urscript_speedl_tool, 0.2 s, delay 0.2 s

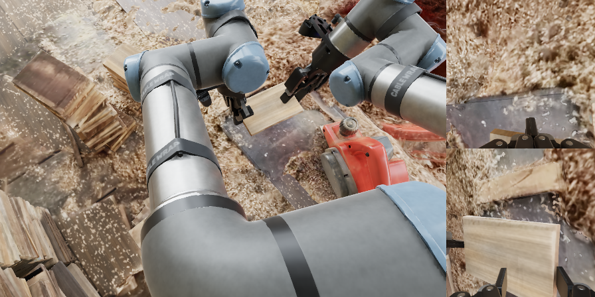R 165 738 426, -51 82 -28, 72 58 39, 53. L 34 746 369, 12 96 -25, -44 28 85, 0. Camera 811, 0 93 37, 100 0 0

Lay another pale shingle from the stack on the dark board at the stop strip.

speedl(in_tool([-0.017, 0.030, 0.004, -0.02, -0.04, -0.06]), a=5) # right
rq_move(104) # right
speedl(in_tool([-0.022, -0.023, 0.031, 0.03, -0.02, -0.10]), a=5) # left
rq_move(255) # left
